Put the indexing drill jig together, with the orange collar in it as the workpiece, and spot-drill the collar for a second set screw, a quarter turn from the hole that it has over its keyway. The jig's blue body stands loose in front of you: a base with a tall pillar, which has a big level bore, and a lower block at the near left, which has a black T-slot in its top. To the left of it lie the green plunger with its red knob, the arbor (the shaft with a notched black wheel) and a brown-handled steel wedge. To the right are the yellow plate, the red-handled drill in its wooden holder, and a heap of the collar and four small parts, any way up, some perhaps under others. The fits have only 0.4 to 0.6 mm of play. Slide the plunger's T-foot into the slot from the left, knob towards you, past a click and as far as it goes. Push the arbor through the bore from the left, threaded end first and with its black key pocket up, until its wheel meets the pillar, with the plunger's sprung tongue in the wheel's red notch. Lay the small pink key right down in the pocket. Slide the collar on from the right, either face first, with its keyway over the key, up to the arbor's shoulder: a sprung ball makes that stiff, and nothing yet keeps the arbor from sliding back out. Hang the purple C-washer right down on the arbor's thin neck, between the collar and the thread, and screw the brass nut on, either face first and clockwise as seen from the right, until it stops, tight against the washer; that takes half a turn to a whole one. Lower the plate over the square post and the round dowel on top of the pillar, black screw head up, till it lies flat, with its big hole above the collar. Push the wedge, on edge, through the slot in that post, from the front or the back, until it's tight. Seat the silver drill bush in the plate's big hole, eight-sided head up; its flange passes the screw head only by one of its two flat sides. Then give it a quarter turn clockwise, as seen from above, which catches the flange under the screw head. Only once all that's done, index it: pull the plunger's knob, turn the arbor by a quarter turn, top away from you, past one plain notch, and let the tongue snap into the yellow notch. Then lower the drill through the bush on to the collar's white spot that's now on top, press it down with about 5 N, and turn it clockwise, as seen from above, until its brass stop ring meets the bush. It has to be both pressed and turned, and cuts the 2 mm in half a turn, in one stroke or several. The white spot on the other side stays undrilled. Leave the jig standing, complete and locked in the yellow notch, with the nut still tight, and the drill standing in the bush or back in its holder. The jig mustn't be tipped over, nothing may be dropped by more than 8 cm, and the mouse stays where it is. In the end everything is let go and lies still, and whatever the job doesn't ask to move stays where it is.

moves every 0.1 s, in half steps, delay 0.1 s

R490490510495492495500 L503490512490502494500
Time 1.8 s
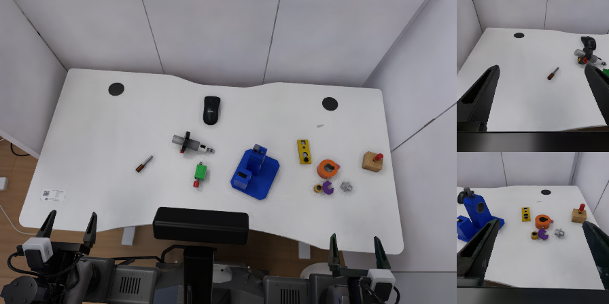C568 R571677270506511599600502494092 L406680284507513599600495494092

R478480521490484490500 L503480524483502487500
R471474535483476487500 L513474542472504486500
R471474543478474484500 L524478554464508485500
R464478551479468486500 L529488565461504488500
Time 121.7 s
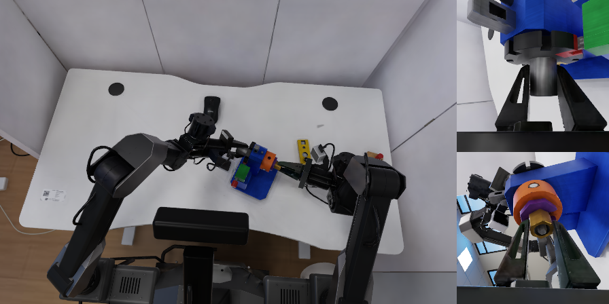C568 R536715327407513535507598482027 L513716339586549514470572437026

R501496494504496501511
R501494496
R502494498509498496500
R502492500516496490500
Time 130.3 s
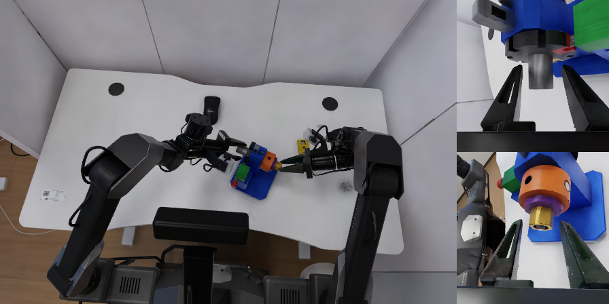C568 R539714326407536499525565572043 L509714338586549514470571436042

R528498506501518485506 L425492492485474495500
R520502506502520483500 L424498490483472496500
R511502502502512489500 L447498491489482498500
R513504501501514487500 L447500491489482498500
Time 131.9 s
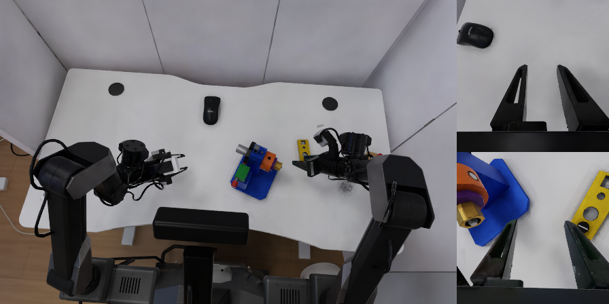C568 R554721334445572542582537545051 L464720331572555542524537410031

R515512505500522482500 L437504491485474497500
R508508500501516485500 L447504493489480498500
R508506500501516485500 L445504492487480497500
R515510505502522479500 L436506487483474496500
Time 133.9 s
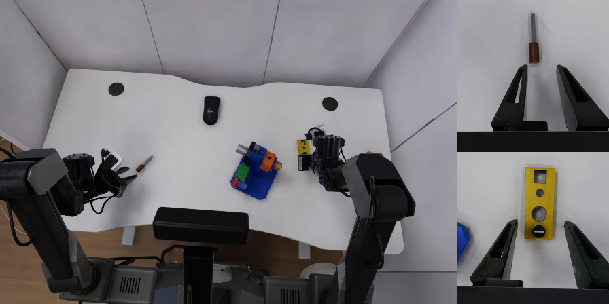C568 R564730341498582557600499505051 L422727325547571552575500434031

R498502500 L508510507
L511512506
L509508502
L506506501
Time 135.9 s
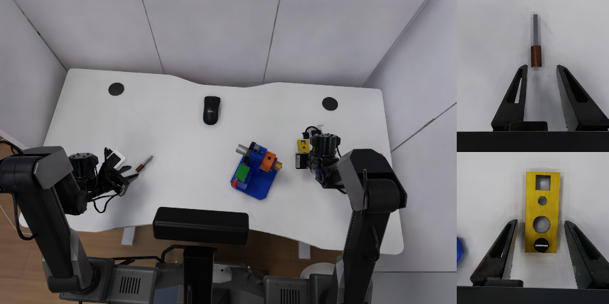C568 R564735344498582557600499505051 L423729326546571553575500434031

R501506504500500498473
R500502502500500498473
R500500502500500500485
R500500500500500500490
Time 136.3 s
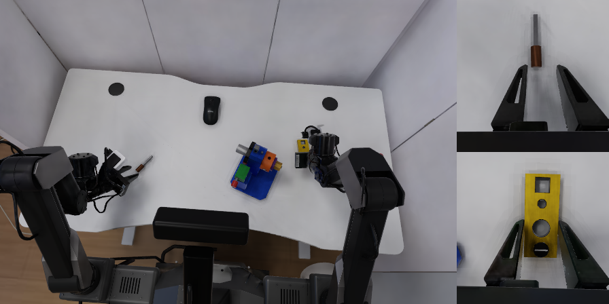C568 R564736345498582557600499505036 L423729326546571553575500434031

R500498500500500500490
R500500500500500500490
R500484500
R500472498498498500490
R487444495500488500490
R475422497504480501490
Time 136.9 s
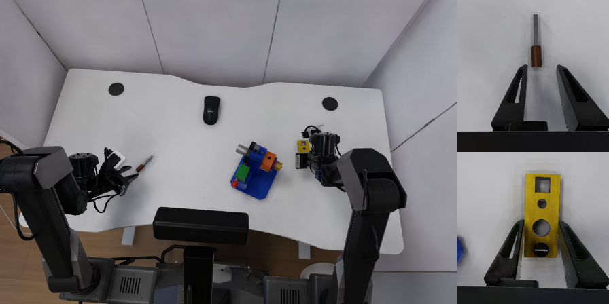C568 R563734344498584554600499506036 L423729326546571553575500434031

R462408494504470501490
R455408489504464501490
R452412488504462501490
R452416488504462501490
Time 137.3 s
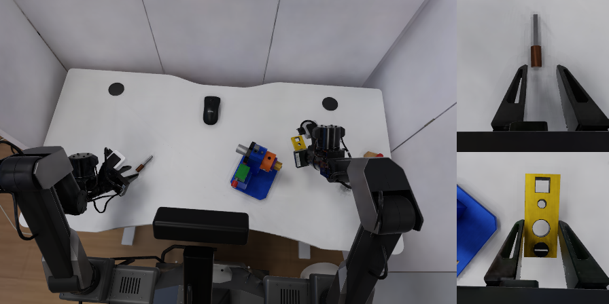C568 R556719341485584553596499528036 L423729326546571553575500434031

R452422488502462502490
R452426486502462502490
R454434486504462501490
R452438486504460501490
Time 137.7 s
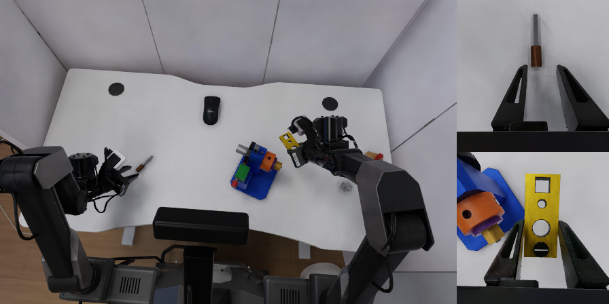C568 R546705338471584547585500553036 L423729326546571553575500434031

R451446484502460502490
R451448484502462502490
R453458484502462502490
R456466487502466502490
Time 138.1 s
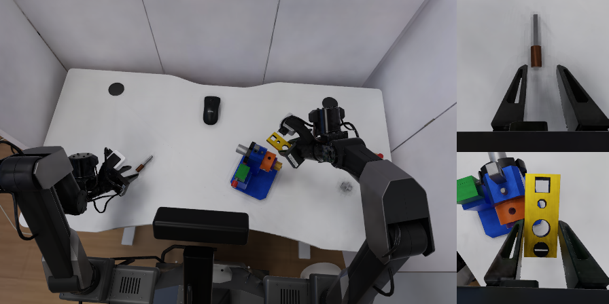C568 R537696334459583537566500575036 L423729326546571553575500434031

R472478492500478500490
R474486491500480500490
R476490491500480502490
R476490491500482502490
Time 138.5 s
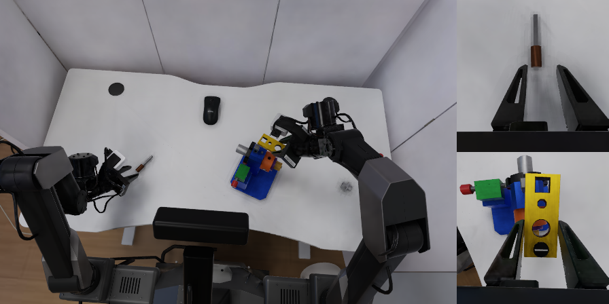C568 R531692332453583529552499585036 L423729326546571553575500434031

R483492496500486500490
R487498497500488502490
R489506498502492502490
R493508497500494500490
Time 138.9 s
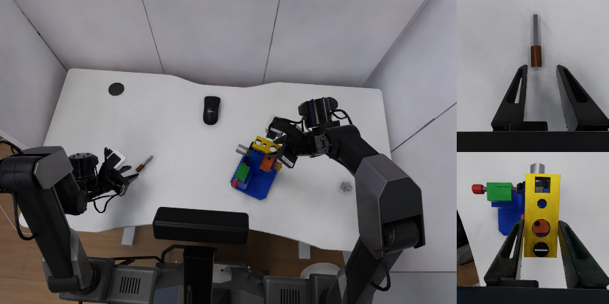C568 R528691331450583525544500590036 L423729326546571553575500434031

R500512498
R504514499
R504510501
R502504500
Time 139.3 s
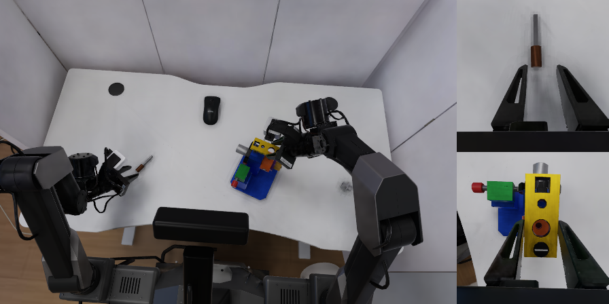C568 R527693330449583523542500591036 L423729326546571553575500434031

hold
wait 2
R504502501
R506506501
R506508501
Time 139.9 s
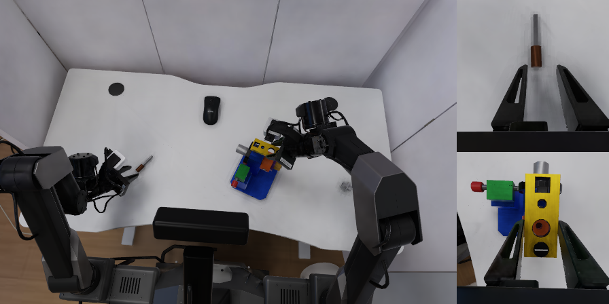C568 R527694330449583523541500591036 L423729326546571553575500434031

R506510499
R504512499
R504512499
R502510502
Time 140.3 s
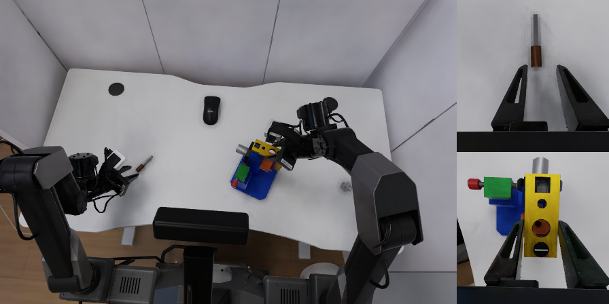C568 R528696330449583523541500591036 L423729326546571553575500434031

R502510502
R502510500
R502510500
R502506500
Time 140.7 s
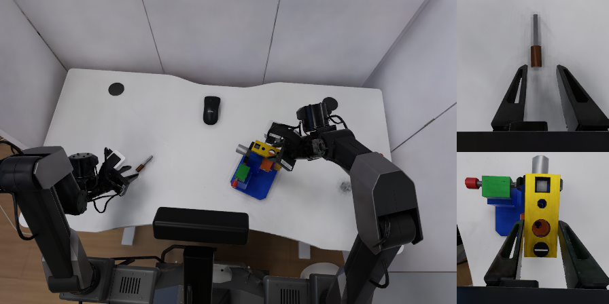C568 R528697330449583524541500591036 L423729326546571553575500434031

R502504500
hold
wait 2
R502506502
R502512500
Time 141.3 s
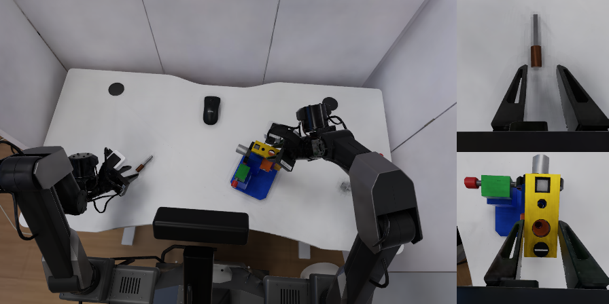C568 R528698330449583524541500591036 L423729326546571553575500434031

R502518500
R502520500
R502520500
R502512500
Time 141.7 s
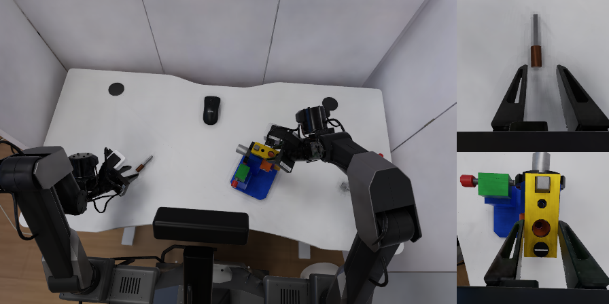C568 R528701330449582524541500591036 L423729326546571553575500434031

R502510500
R502512500
R502514500
R502512500
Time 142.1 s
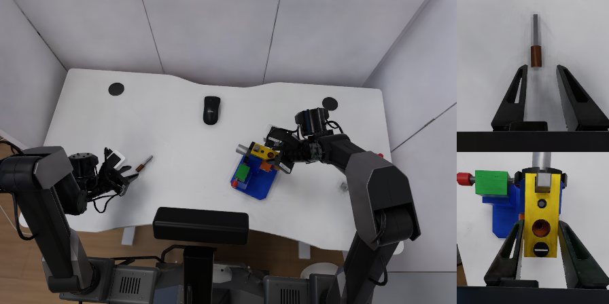C568 R528703330448582524541500591036 L423729326546571553575500434031

R502508500
R502506500
R502506500
R502506500
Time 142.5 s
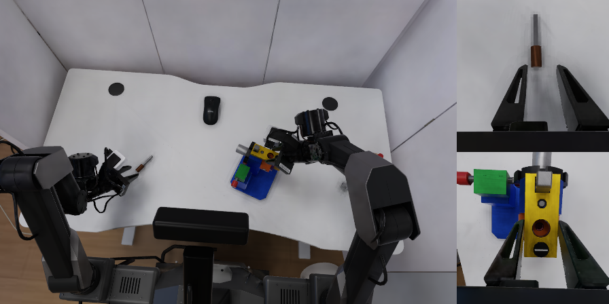C568 R528704330448582524541500591036 L423729326546571553575500434031

R502506500
R502506500
R502504500
R502504500
R502504500
R502504500
R502504500
R502504500
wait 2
R502500500502502500515
R502496500502500502515
R500490500503500503510
R495482503
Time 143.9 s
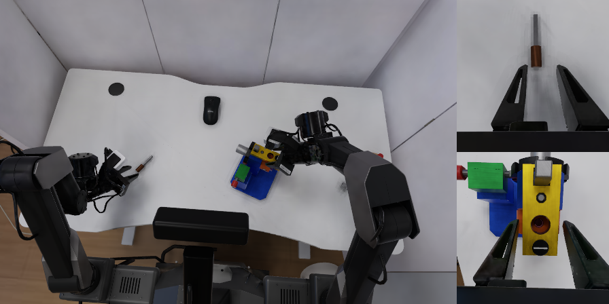C568 R529706330450583524542500591048 L423729326546571553575500434030

R492482502
R492482502
R492482502
R492482502
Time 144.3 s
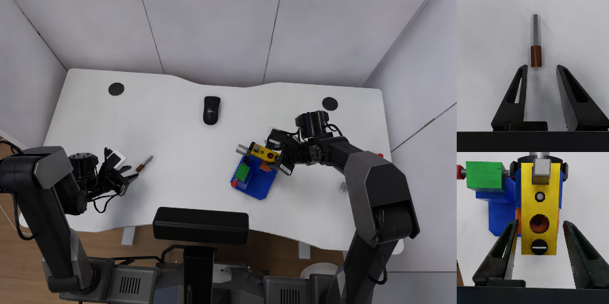C568 R529706330450583524542499591049 L423729326546571553575500434030

R494486499
R496492499
R496496501
hold
